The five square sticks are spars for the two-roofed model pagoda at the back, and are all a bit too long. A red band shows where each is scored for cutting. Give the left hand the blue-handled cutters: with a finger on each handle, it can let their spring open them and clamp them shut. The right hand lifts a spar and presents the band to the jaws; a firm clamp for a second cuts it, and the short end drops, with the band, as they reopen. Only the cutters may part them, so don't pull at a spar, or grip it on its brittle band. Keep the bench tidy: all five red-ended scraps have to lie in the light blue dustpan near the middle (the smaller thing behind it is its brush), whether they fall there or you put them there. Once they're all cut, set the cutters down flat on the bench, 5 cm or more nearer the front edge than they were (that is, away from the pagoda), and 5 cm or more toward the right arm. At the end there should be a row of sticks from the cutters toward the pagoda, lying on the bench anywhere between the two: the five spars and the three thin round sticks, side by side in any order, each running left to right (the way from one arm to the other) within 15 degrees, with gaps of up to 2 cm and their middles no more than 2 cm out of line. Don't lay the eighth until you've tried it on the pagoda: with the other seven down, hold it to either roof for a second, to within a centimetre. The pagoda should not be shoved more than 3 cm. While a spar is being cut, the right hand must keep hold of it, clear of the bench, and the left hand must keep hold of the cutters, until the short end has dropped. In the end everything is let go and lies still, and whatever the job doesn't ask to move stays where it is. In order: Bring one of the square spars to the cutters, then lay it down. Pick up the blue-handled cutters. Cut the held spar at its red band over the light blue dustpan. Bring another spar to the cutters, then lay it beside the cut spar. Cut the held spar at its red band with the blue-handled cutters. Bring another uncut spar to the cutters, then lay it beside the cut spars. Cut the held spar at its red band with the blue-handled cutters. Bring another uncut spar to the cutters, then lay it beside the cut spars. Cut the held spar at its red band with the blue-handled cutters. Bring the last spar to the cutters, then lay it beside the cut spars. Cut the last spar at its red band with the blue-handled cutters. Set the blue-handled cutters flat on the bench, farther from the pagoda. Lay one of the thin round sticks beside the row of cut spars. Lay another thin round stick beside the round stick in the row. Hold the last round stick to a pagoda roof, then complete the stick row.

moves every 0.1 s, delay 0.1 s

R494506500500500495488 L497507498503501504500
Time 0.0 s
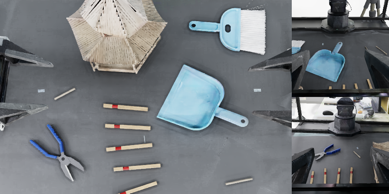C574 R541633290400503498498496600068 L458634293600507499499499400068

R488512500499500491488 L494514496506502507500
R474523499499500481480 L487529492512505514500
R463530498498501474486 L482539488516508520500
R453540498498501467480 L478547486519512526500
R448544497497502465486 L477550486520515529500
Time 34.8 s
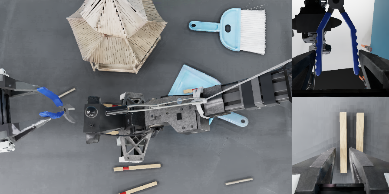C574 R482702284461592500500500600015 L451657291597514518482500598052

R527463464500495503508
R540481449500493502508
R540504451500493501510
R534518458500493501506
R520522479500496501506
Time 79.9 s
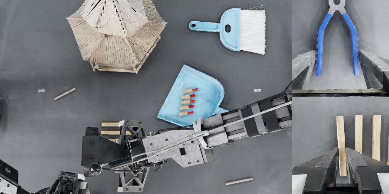C574 R481703269460591500500500600007 L464702240533594496483501401052

R498497501 L502501498
R499497500
R499497499
R499497500
R499497500
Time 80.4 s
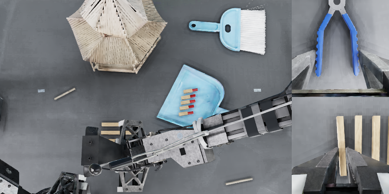C574 R481703269459591500500500600007 L464703239533594495483501402052

R499497500
R499497500
hold
R499498500
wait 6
R500499500500500500514 L501502500
R500499500500500500508 L500506500
R500490500500500500505 L500506500
R500480500 L499504501
R516469496500500499500 L499503502501501500517
R532462493500499498500 L498503501500501500517
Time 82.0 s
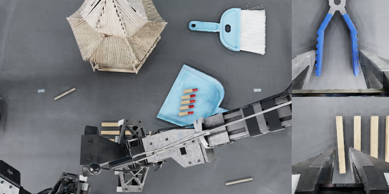C574 R481700269460592500500500600015 L465703239534594494483500401056

R556474489500498495506 L498495501501500500508
R573491485501498493506 L497487502
R580501483501497493507 L497468508
R582504484501495493500 L497449510499499500500
R582505486501494494500 L492457531499495499484
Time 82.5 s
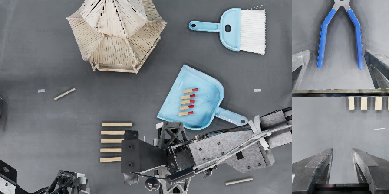C574 R506690264465594500499500600023 L463699241532595497483502401068

R582506487501493495500 L487475553499490500484
R582506487501491496500 L480490567500488500477
R582507487501489496500 L477496572501486500485
R571520490501489497500 L476498571501485500481
R561533493502490498500 L477499570500484499487
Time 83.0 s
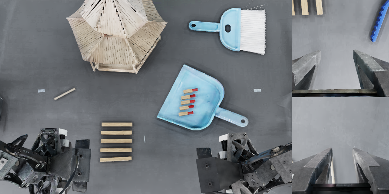C574 R539689257468595495487501599024 L457690265532595501501501400036

R539538498502494498500 L476500570500481498493
R521535501502496497500 L476500570500478498500
R511526505502498496500 L475503570500476498500
R509518506503499496500 L475504570501474498500
R509514507503500496500 L479520552501480499500
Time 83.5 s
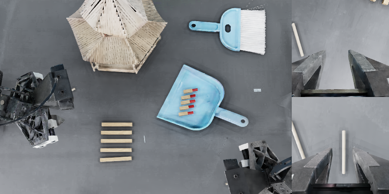C574 R550698254467594491480502598024 L448689296533594512534500406027

R508513507503500496500 L485535535501487499500
R509513507503500496500 L491537516500494500500
R509513507503500496500 L493531506
R506509505502500497500 L494519501
R504505502 L494511499500502503500
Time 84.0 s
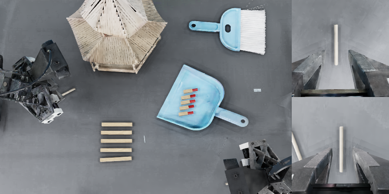C574 R551700256469595493480501598024 L445699309534592519550499414027

R502503502 L493507499500501503500
R501501501 L494506499
L494505499
L494505500
L495504500
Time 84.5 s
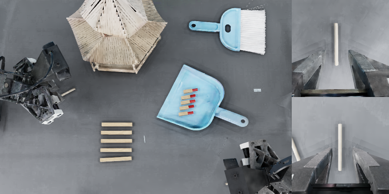C574 R552701256470595494480500598024 L445701309533593519550500413027

L497503500
L498502500
hold
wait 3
R502503499
R502505497
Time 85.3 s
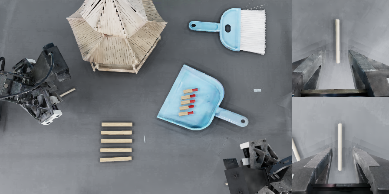C574 R552701256470595494480500598024 L444702308532593518550500413027

R502505497500501500500
R501505497
R501505497
R501505497
R501504497
